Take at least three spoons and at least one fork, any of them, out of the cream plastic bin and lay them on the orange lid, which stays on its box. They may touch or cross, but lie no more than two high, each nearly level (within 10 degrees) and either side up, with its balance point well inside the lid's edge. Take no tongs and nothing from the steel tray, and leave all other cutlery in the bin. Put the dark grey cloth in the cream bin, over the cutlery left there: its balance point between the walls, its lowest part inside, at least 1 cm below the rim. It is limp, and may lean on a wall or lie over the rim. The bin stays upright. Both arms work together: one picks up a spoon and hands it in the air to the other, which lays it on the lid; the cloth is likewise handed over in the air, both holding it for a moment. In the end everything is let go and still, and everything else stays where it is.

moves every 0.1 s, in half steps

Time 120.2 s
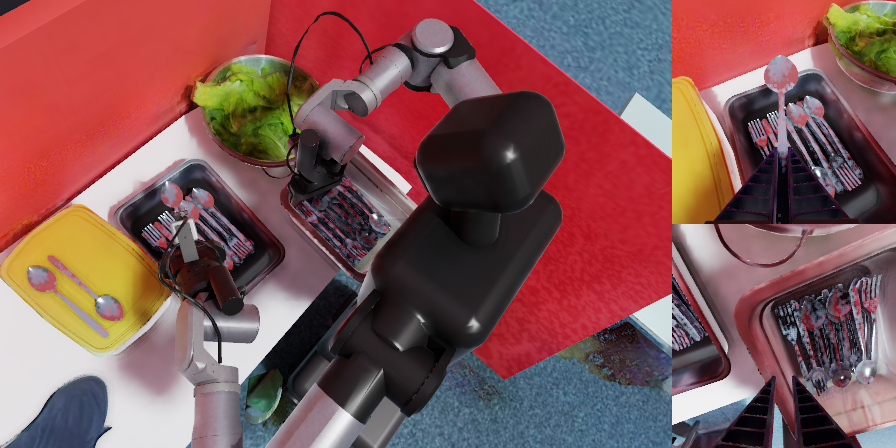C565 R543756372505600501585495552019e580674419 L468747341467560573591500542012e507690228

R567554503497456506500 L390494438500456500490
R567572503497456506500 L394496436500456500490
R553582501497470504500 L395500434500456500490
R536584499498482501500 L398506432500456500490
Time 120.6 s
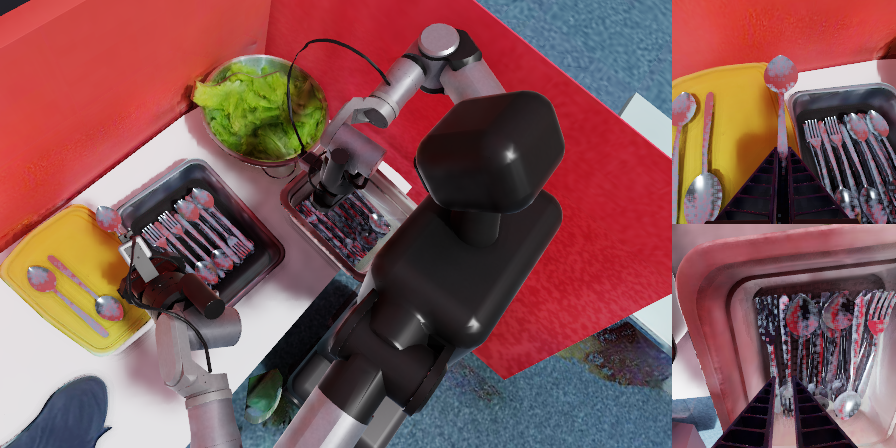C565 R553771373500600501569500572019e589681423 L446747328446560559573500568012e510694227

R516568496497492499500 L416524445500464500490
R510552497e508542494 L435538458503472501490
R500526500e506528494 L465546478502484499490
R501508497 L486542491502494499490
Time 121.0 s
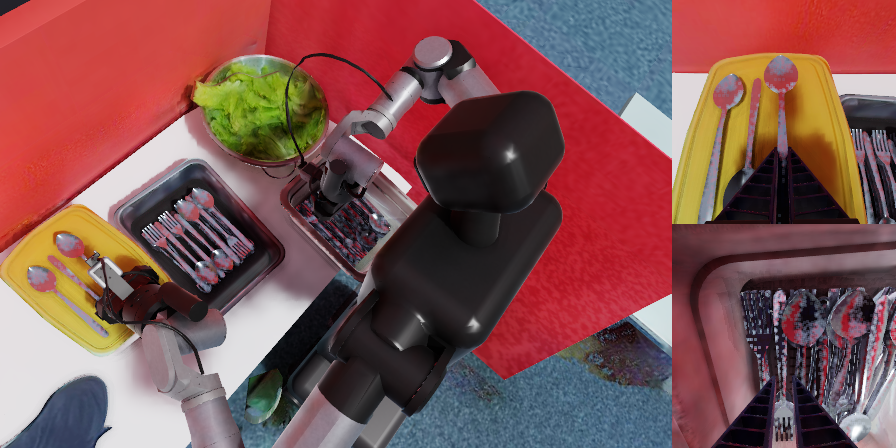C565 R555780373501600500568500573019e590687422 L435754320436560549561500579012e512701229

R495498498 L496522502
R497498499 L498508501
hold
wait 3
R499514498 L501508502
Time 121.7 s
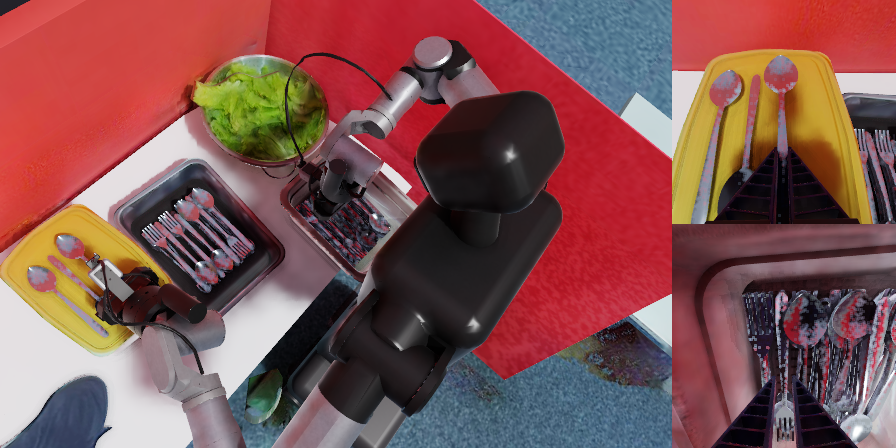C565 R555780373500600500568500573019e590688422 L435756320436559549561499580012e512703230

R501528497 L501518502
R505532497 L500520500
R506526499 L500514500
R502518499 L500508500
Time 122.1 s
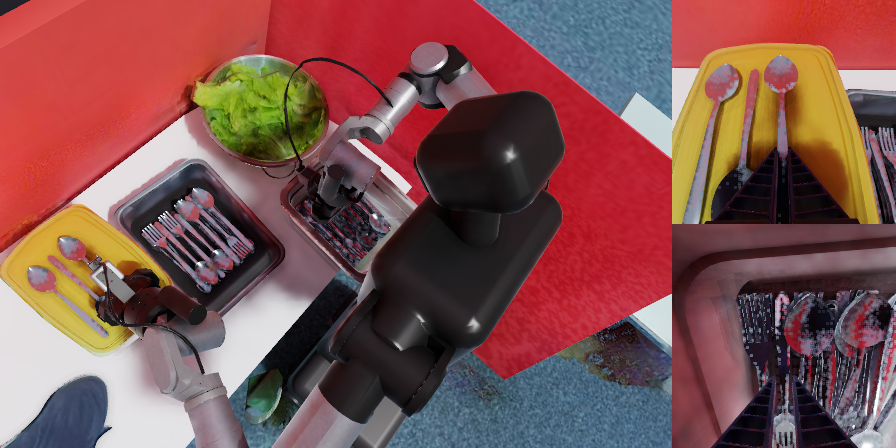C565 R555785373500600500568500573019e590690421 L435759320436559549561499580012e513704230

R502512499 L501506502
R502506499500498500482 L500504500500500500514
R502504499500498500482 L500500500500500500513
R502502499500498500489 L500500500500500500511
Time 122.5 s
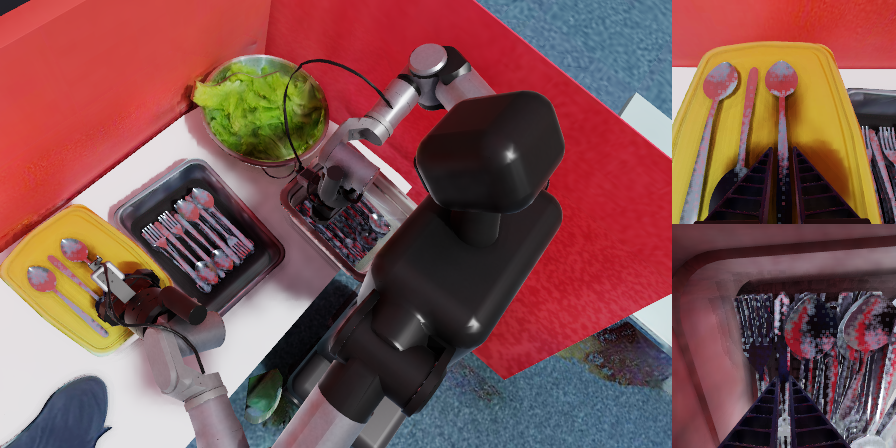C565 R555786373500600500568500574012e590691421 L435760320436559549561499580023e513705230

R502502499500500500489
R502502499500500500489
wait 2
R502488499 L500480500
R502472499 L500462500
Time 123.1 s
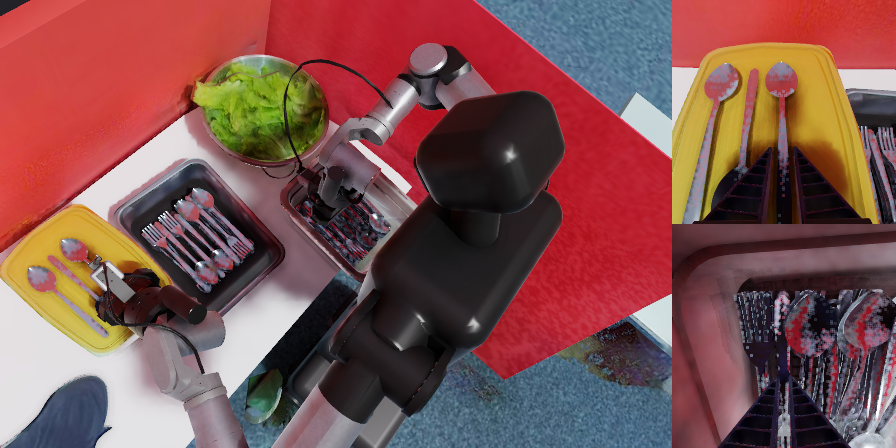C565 R555784373500600500567500574012e590690421 L435758320436559549561499580024e512703230

R500444500 L516442514500508500510
R496424500 L536438526500514500510
R479406500501508502490 L566452551498526501506
R465394498501516502490e488464502 L590474568498536501500
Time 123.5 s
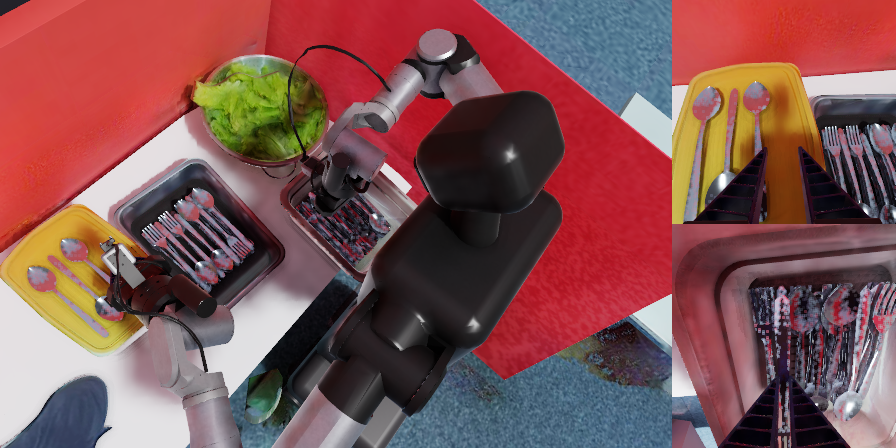C565 R554769372501600500571499571012e589683422 L444748327443560557571500571033e510696228

R439412496501528502490e475480491 L601488575500540500500
R423438491499540503490 L602492577502540499500
R417462492499544503490 L605494574502540499500
R418472494501544502490 L607494570500542500500
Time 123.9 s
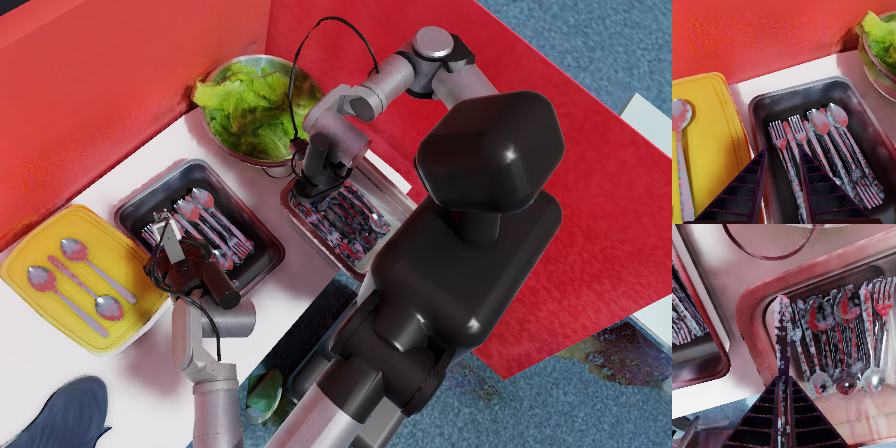C565 R540758370500600500587500549012e582680419 L465746342462559571588500548034e507694230

R419482493500544500490 L610494562500544500500
R417484492500544500490 L610494557500546500500
R419486493500546500490 L608496545500544500500
R419486493501544502490 L607496536500544500500
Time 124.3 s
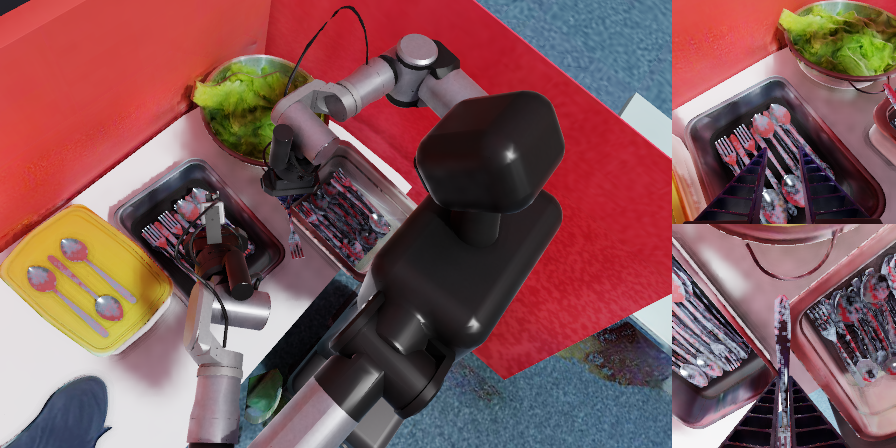C565 R523755368500600500598500518012e572679411 L488745353486560579599500517034e502690233

R425488495500542500490 L605500523499544498500
R426488494500540500490 L599504516502542499500
R439490496500534500490 L572524516500530500500
R451490497500528500490 L551544519499520498500
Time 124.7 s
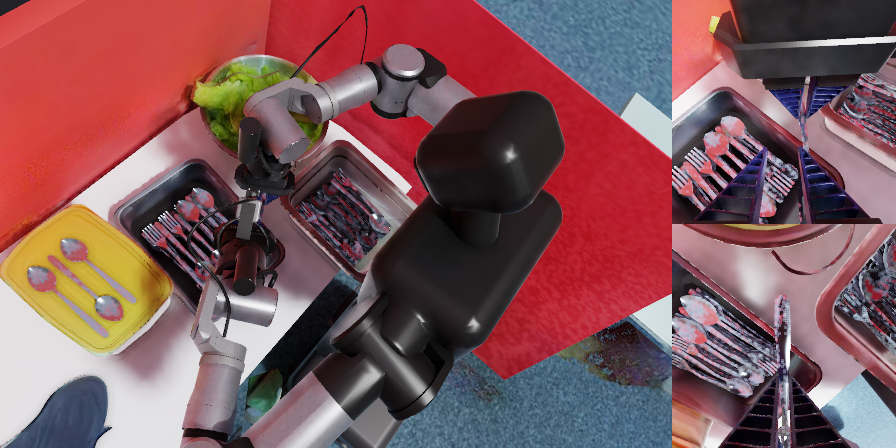C565 R510753367500600500600500493012e565678403 L505748357507559580600500491034e499689236

R474494498500516500490 L524542515499510498500
R492496498 L507532510
R500496500 L501516506500500500467
L501506502500500500467
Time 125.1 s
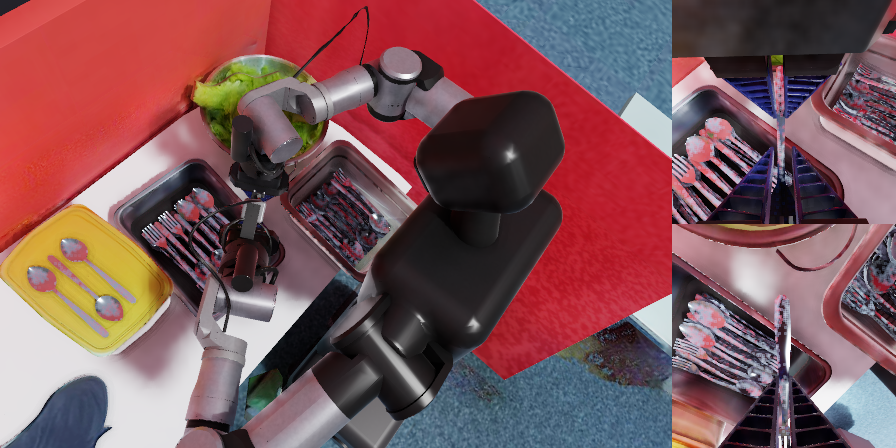C565 R508753366500600500599500488012e564678401 L508754358510559580599500488016e499694239

L497502499500500500480
L500500500500500500489
L500500500500498500489
L499502498500498500490
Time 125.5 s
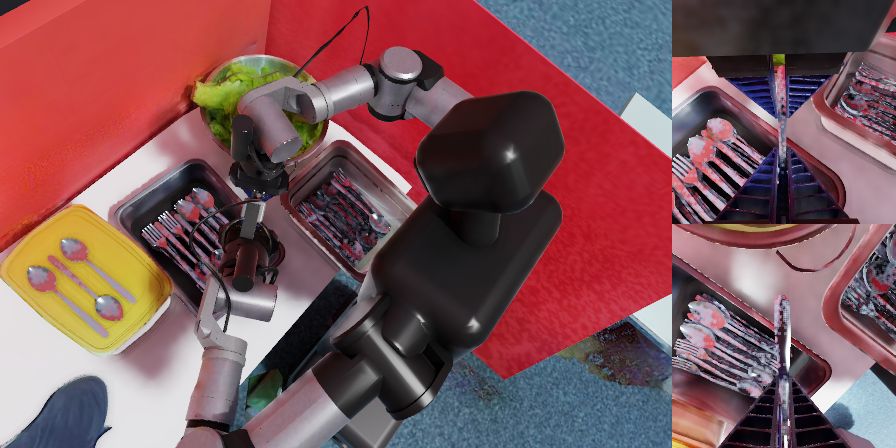C565 R508753367500600500599500488012e564678401 L507753359509559580599500489012e499694239

L501502497
hold
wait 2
R499500498500500500514
R497500499500500500507
